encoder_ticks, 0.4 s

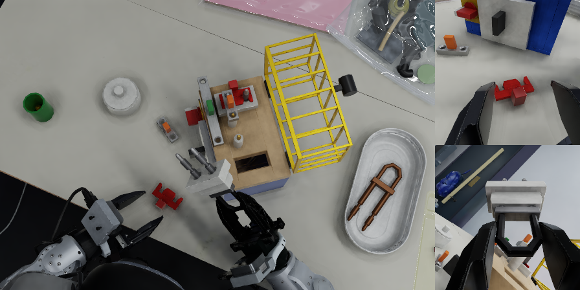R joints -17 -36 35 13 -27 -63 -22, 221 -28 150, 40 77 50, 40 -64 65, 37. L joints 34 41 -16 -37 -21 -5 -2, 176 102 50, 80 -53 -29, -52 -85 10, 50. Camera 101 -53 940, 24 9 -97, 37 -93 0
1856,1639,2449,2191,1746,1331,1801,37,2438,2516,1871,1624,1809,1994,2027,50

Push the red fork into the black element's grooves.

1856,1639,2449,2191,1746,1331,1801,0,2469,2476,1829,1625,1909,2000,2098,51
